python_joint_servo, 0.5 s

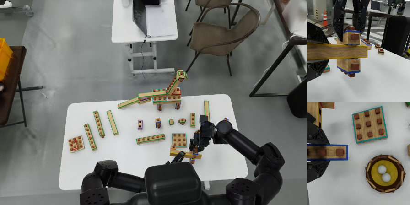R joints -40 -49 63 -87 -140 43 -66, 340 -218 128, -13 11 -99, -24 -97 -7, 31. L joints -42 18 -118 -91 -14 42 31, 313 -139 111, 63 -68 -38, -37 17 -91, 31. Camera 7 38 1464, 45 -2 -89, -7 -100 -1
right.servo_j([-0.704, -0.863, 1.107, -1.513, -2.440, 0.751, -1.146])
right.gripper.move(0.031)
left.servo_j([-0.732, 0.314, -2.052, -1.590, -0.244, 0.740, 0.536])
left.gripper.move(0.031)

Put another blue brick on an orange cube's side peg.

right.servo_j([-0.704, -0.874, 1.105, -1.530, -2.443, 0.743, -1.150])
right.gripper.move(0.000)
left.servo_j([-0.736, 0.307, -2.047, -1.591, -0.253, 0.740, 0.551])
left.gripper.move(0.000)
